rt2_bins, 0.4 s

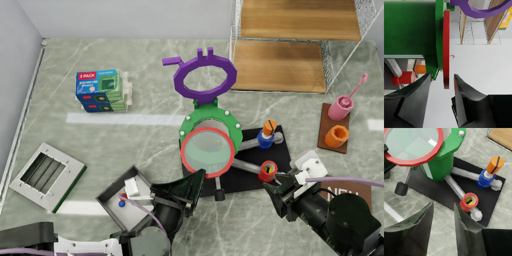R 203 -149 201, 75 57 -34, 61 -79 0, 29. L 217 13 167, 97 -26 -2, 2 -2 100, 32. Camera 6 -4 869, 43 5 -90, 5 -100 -3

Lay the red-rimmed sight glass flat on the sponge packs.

0 128 128 128 128 128 128 165 128 128 128 128 128 127 159
